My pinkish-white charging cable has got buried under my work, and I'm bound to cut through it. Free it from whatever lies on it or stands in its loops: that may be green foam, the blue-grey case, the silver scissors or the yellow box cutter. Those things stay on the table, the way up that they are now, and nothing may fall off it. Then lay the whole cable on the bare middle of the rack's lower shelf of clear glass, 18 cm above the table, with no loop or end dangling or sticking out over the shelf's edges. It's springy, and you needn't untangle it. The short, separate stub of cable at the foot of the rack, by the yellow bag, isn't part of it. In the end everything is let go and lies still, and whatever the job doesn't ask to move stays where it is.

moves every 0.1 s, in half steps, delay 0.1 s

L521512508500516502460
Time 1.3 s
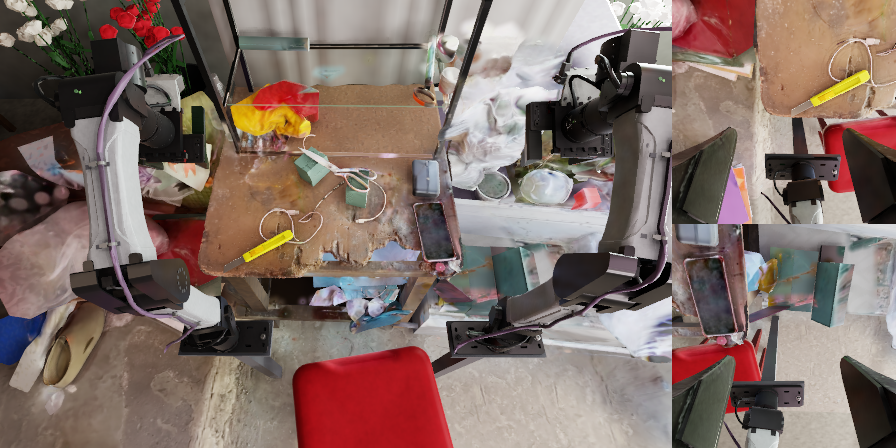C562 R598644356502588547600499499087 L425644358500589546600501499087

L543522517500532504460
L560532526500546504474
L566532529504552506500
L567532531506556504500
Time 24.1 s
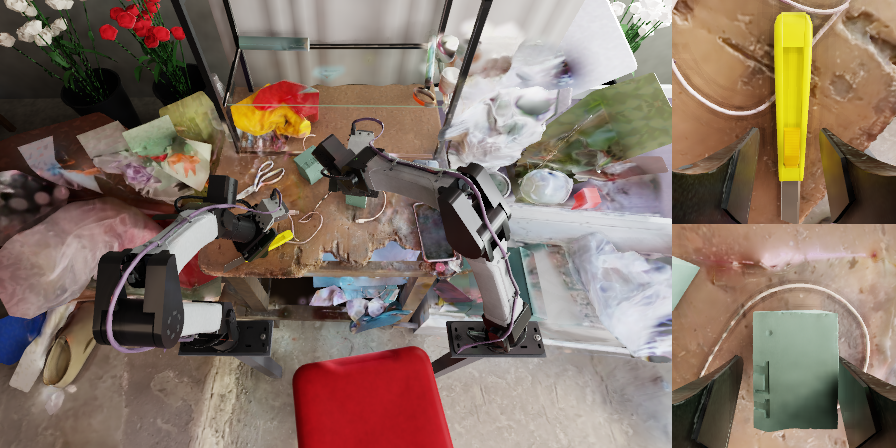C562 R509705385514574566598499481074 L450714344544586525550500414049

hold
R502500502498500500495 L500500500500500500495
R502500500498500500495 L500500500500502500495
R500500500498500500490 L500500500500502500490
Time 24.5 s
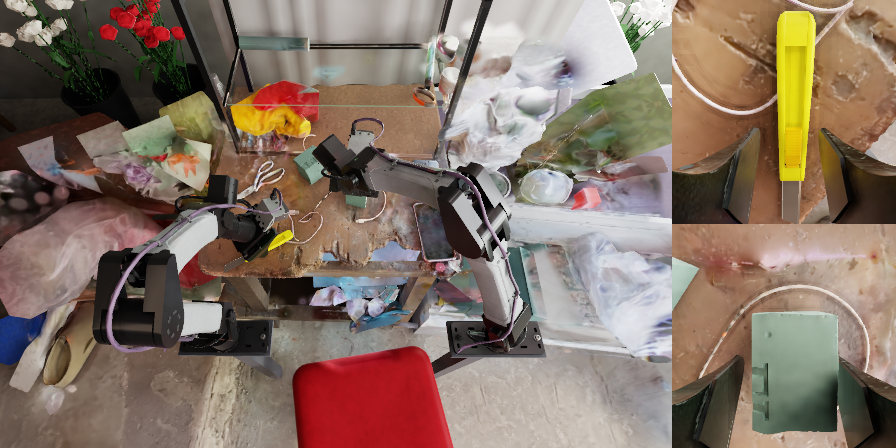C562 R509705385514574566598499481071 L450714345543587526551500414046

R498500498498500500490 L500500500500502500490
R498500498498500500490 L500498500500502500490
R498500498498500500490 L500498500500500500490
R498500498498500500490 L500498500500500500490
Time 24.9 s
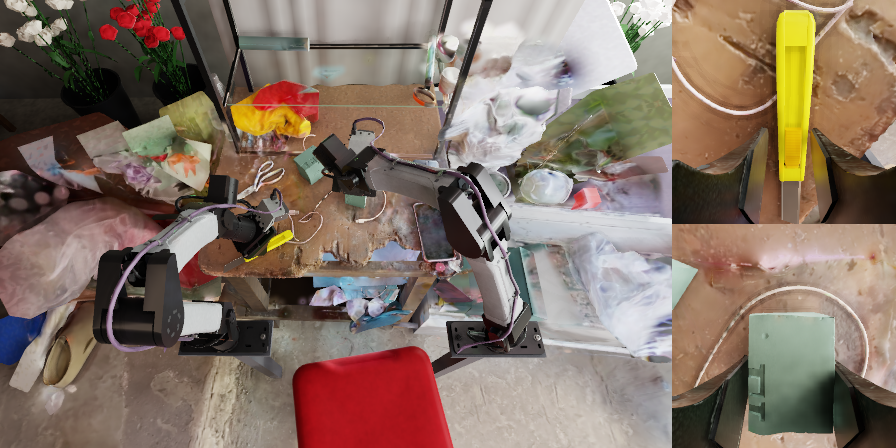C562 R509705385514574566598499481057 L450714344543587525551500414033

R498500498498500500490 L500498500500500500490
R498498498498500500490 L500498500500500500490
R498498498498500502495 L500498500500500500490
R498498498500500502495 L500498500500500500495
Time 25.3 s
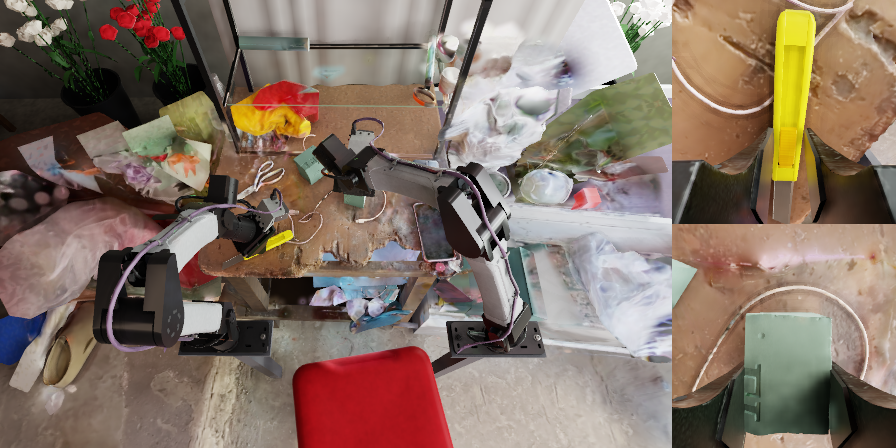C562 R509705385514574566598499481053 L450714344543587525551500414024

R498500498500500502495 L500500500500500500495
R500500498500500502505 L500500500500500500495
L500498500500500500505
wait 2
R500458498 L494456506
R500418498 L489414513
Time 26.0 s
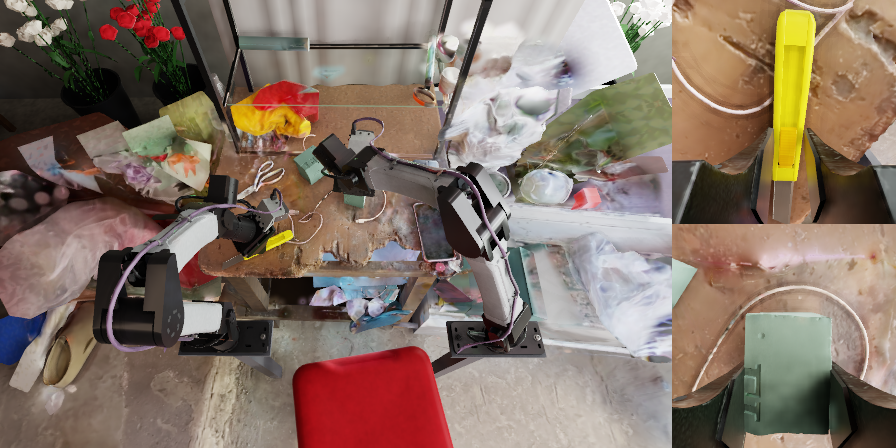C562 R509705385514574565598499481053 L450714344543587525551500414024

R515404513500496502500 L469414538502486500500
R534402528504492502500 L450436554504476500500
R554420530502490500500 L441474547498470500500
R567430539504486500500 L441498547494466498500
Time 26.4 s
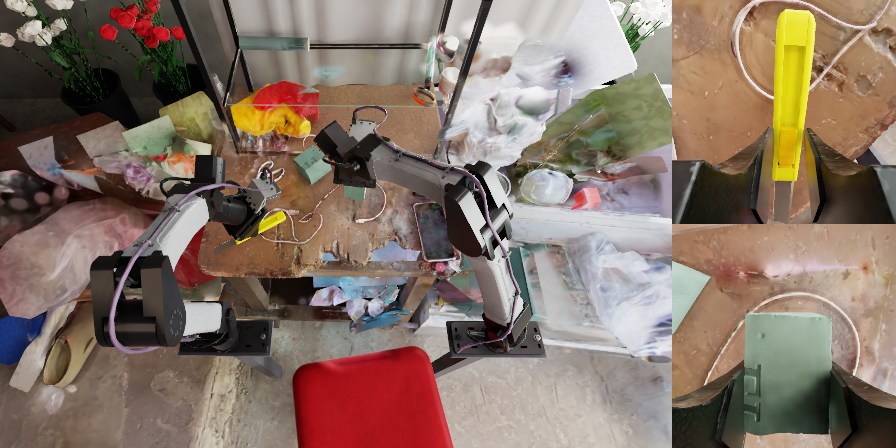C562 R511698387512576564598499482053 L446703352541586531557503418024

R568440545506480502500 L440504557496464498500
R563452543508478501500 L441500565500464500500
R560460550510476501500 L452522560504472500500
R554460556512474503500 L464546553508480501500
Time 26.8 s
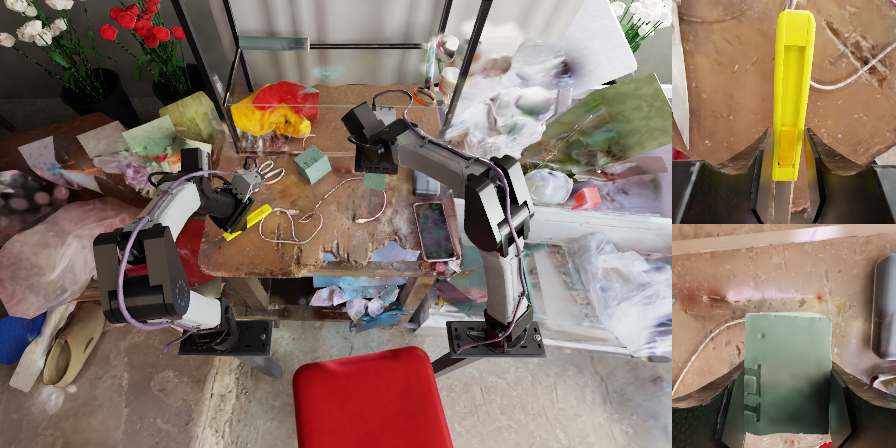C562 R523695393510578561599497487053 L438705357536588531569498428024

R550456556514474505500 L473562542508486501500
R549466559515474507500 L480550528506490502500
R544474555517474507500 L485526519506492500500
R536482551517476507500 L487506519508494499500
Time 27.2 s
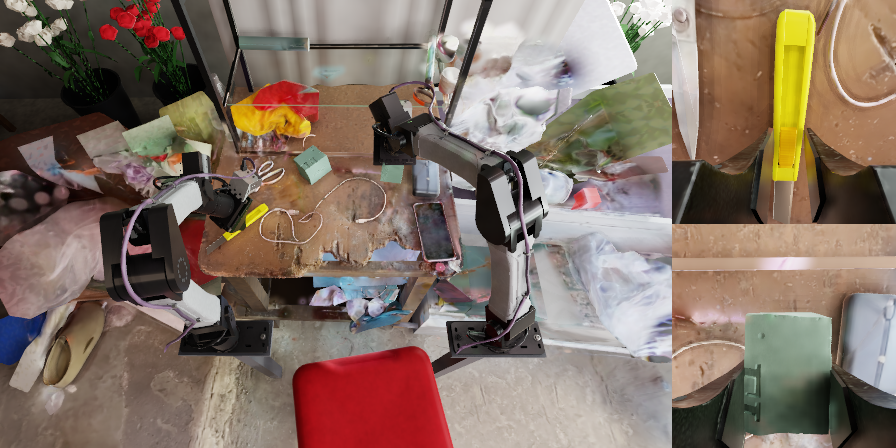C562 R535698400505580560600497496053 L435713361534588533573498431024

R517490537516482505500 L491502515506494500500
R498490528518486505500 L493504509
R486492521516490505500 L494504506
R487494519516492505500 L494506504
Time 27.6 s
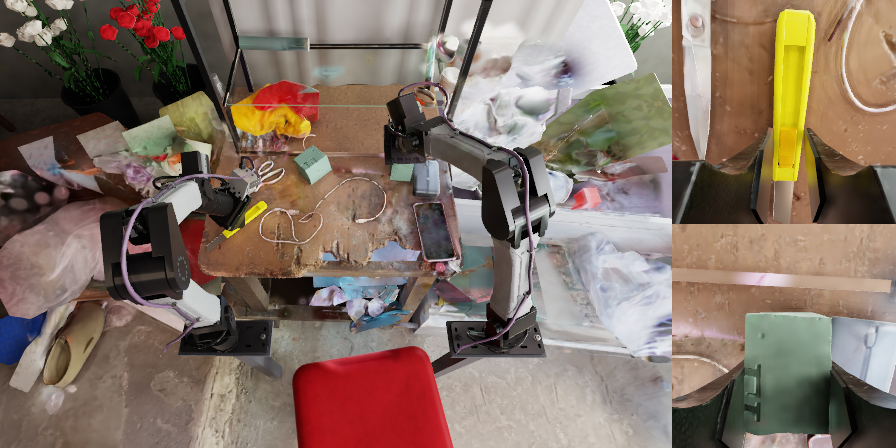C562 R540702403501579561600498502053 L434713363533587536573500432024

R487492519516494505500 L496506500
R489496517514496503500 L500504498
R489494515512496503500
R489494517512496503500
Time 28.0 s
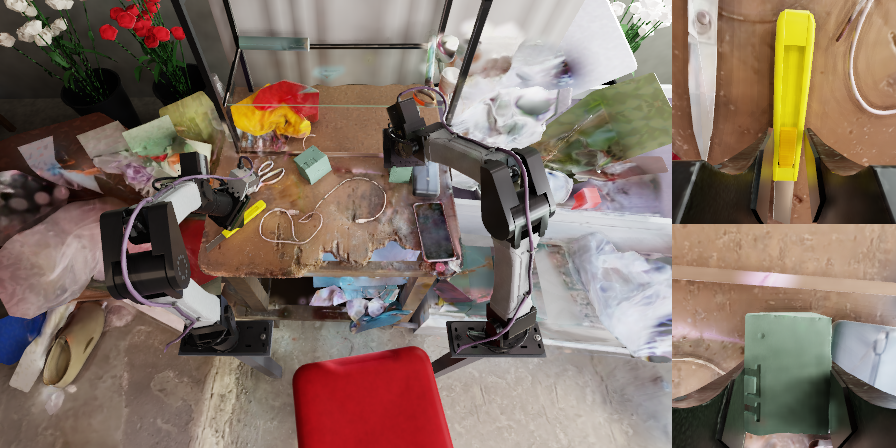C562 R540704404499578562600499503053 L433714364533587537575500433024

R491502513510496501500
R491502513510498501500
R493502511508498501500
R493502509508498501500
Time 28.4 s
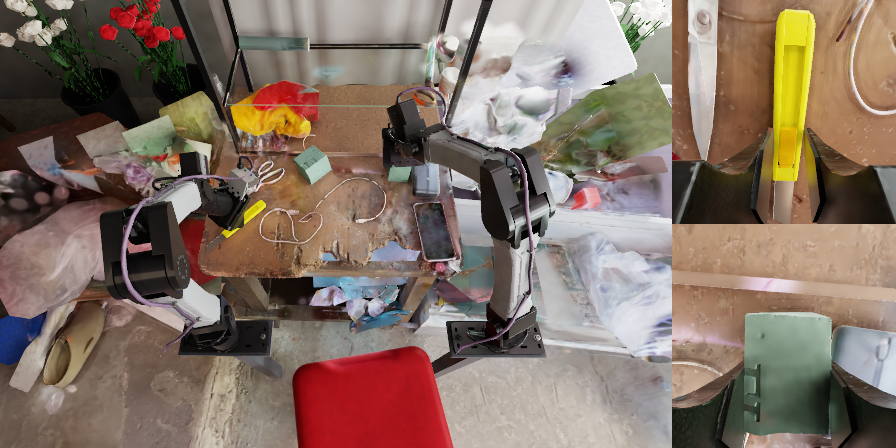C562 R539704405498577564600500504053 L433714364533587537575500434024

R494502506506498502500
R494502506506498500500
R494502506
R494502504
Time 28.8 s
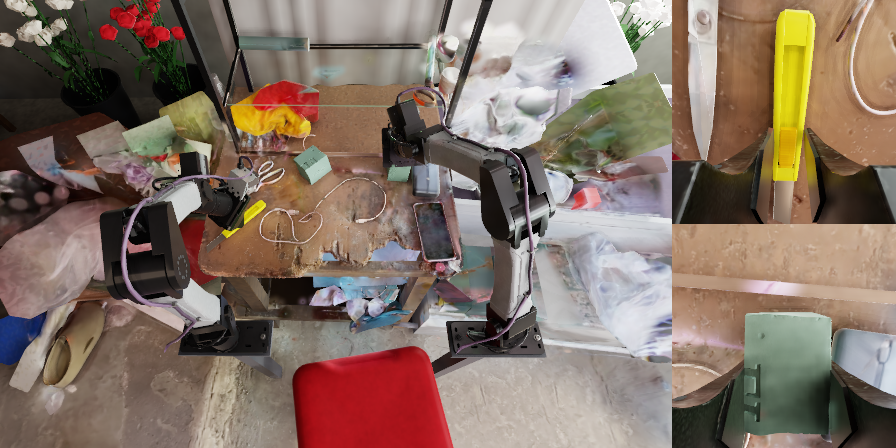C562 R539704405497576565600500504053 L433714364533587537575500434024

R496502504
hold
hold
hold
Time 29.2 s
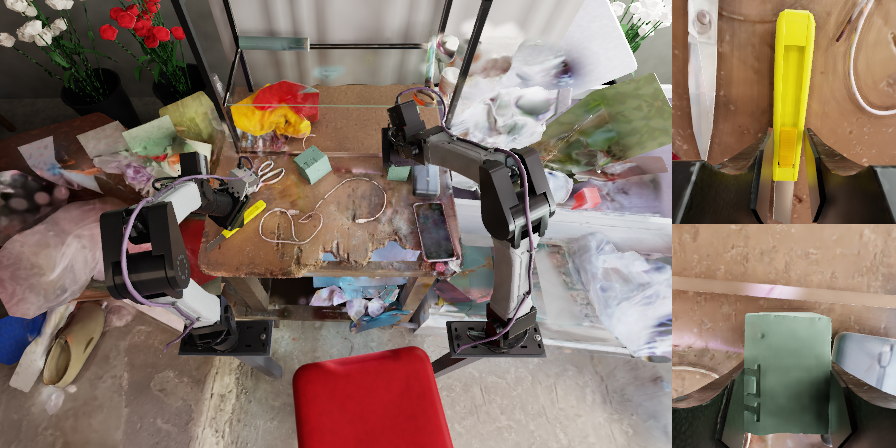C562 R539705406497575566600500504053 L433714364533587537575500434024

hold
hold
R502500500500500500530 L500500500500502500522
R502500500500500500530 L500500500500502500522
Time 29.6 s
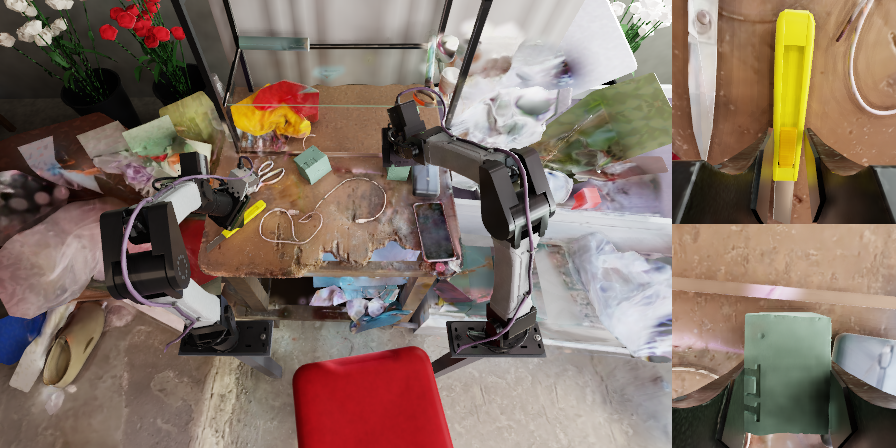C562 R539705406497575566600500505057 L433714364533587537575500434027

R502498500500500500521 L500500500500502500515
R500496502
R500496502
R500496502
R500496502
R500496502
R501456482 L489460487
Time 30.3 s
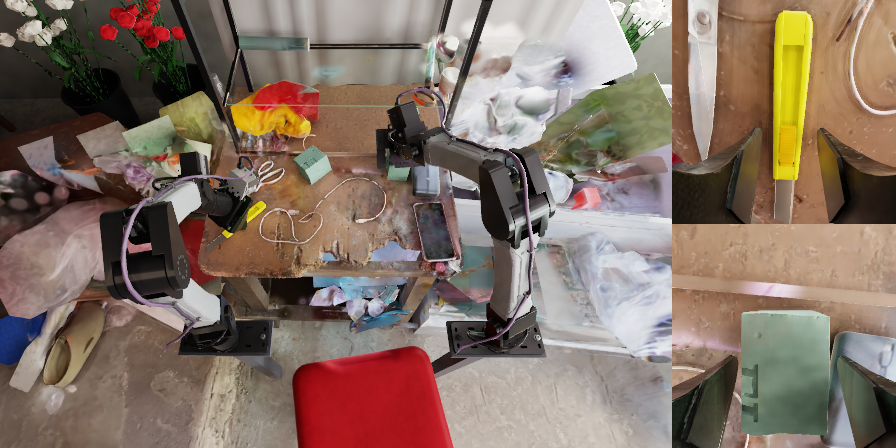C562 R539705405497575566600500505082 L433714364533587537575500433045

R501418460 L478422474
R504380442 L476396470504496500500
R503346428 L482382475512492499500
R494376426514500503500 L504420480516482495500
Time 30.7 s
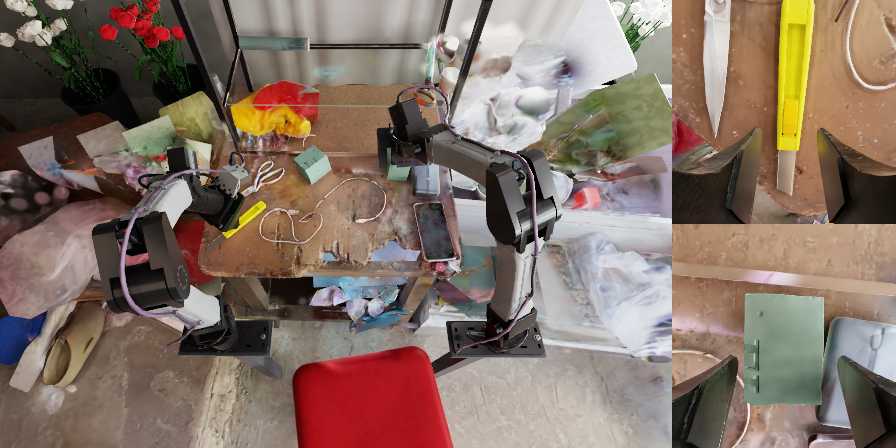C562 R539699401497576565600499506082 L430705361532587538576501435045

R489424429522502502500 L519460481515472491500
R483496435530502502500 L527490488517464489500
R476536452538502503500 L528504498519458489500
R477524484539504507500 L519498515519464493500
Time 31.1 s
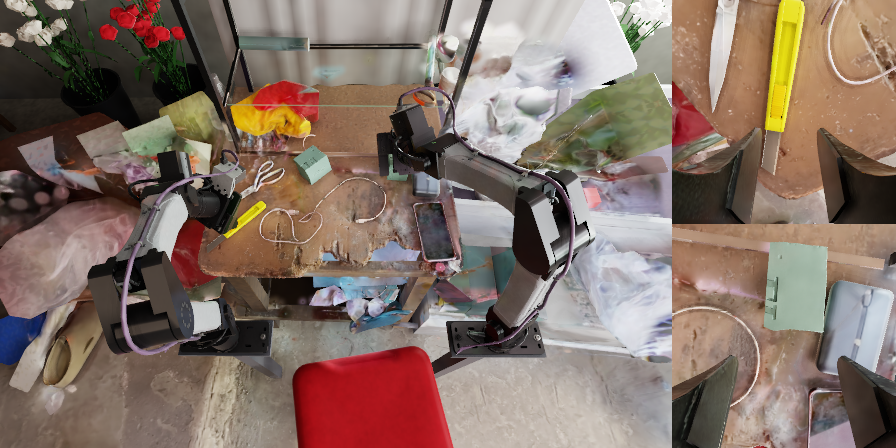C562 R537693388495571570599497510082 L433700356530583547582502443045

R470502504553506514500 L512490527526460494500
R465484517566504519500 L512488531532454496500
R464500507559504518500 L514490527532454496500
R464506507551502516500 L510486529534452495500
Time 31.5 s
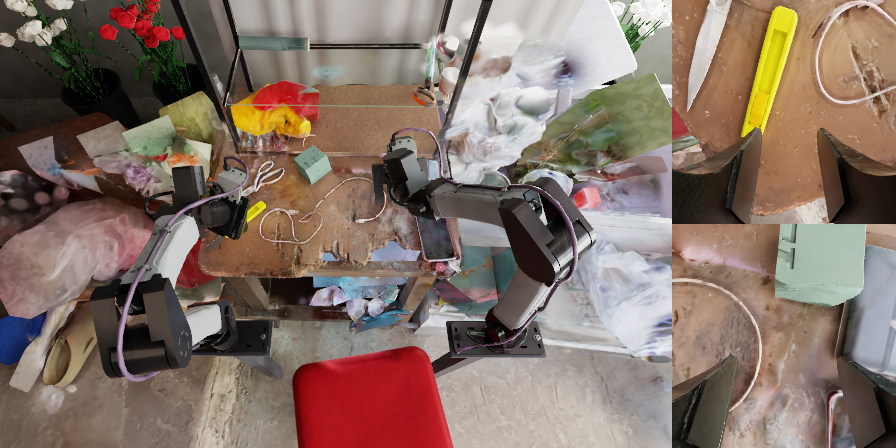C562 R535707381495561579599495511082 L438702355526579556590502456045

R463502519545504517500 L501480536532454496500
R475500520533504512500 L503482536536452495500
R485488515523504508500 L505480536538448495500
R489470517517504509500 L505482534542444493500
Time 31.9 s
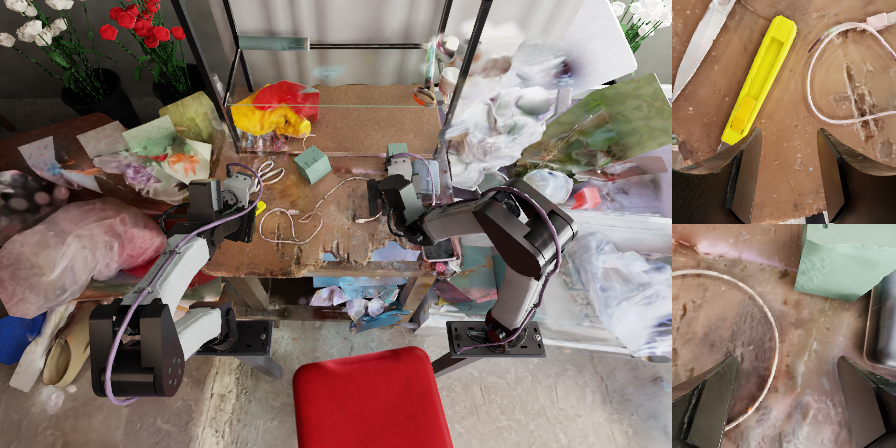C562 R532712381492548588599497511082 L442705356517574565596503471045

R493472513513504507500 L501476536543440491500
R496482506508504503500 L497478538541446491500
R496484504506502504500 L497480540537454491500
R496488502 L495480538534460493500
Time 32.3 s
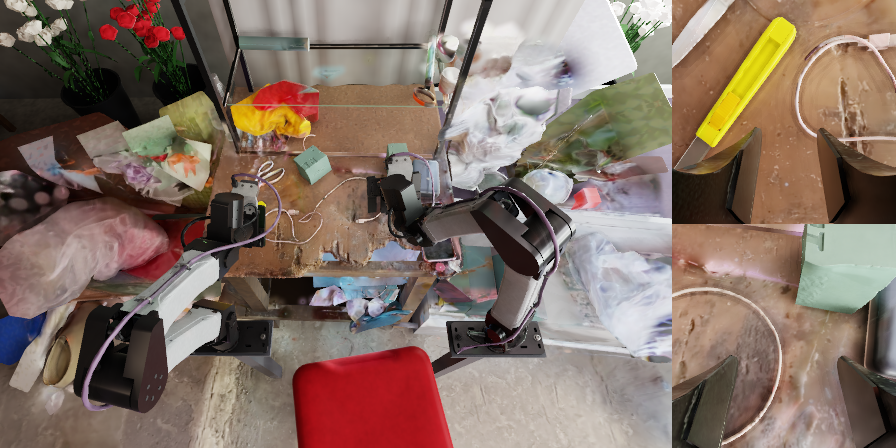C562 R531710383492543590600499510082 L445708356506567574599504488045

R498492500 L495482535530468494500
R500494500 L496484530528472494500
R500496500 L496484528526474494500
L500484526524476494500
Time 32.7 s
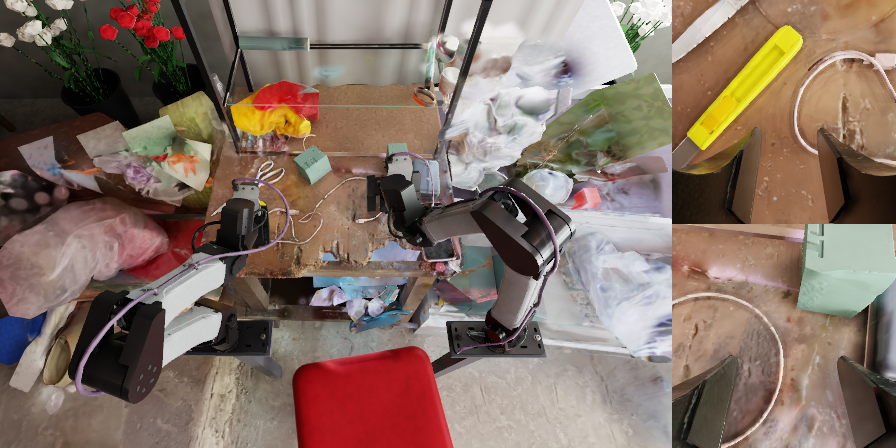C562 R530709383492542591600499509082 L446710358499562578600504498045

L500484524524478494500
L498482522524480494500
L496480520522482494500
L494474521520484495500
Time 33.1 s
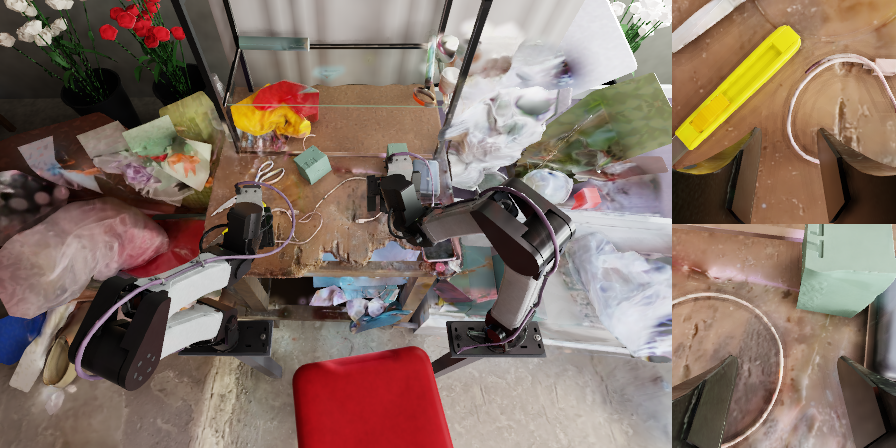C562 R530709383492542591600499509082 L447712358495560580600504503045

L494472521518488497500
L493476519516488497500
L493476519516490497500
L495480514514492497500
